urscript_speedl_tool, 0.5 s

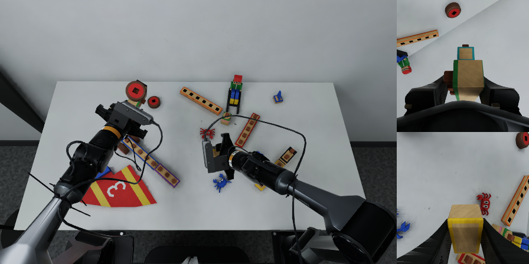R 71 777 289, -36 81 47, -13 -54 83, 31. L -187 633 371, 18 48 86, -85 -36 38, 43. Camera 884, 1 91 42, 100 -1 0

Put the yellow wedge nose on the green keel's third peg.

speedl(in_tool([0.077, -0.010, -0.080, -0.40, 0.44, -0.28]), a=5) # right
rq_move(214) # right
speedl(in_tool([0.051, -0.128, 0.000, 0.48, 0.39, -0.33]), a=5) # left
rq_move(183) # left
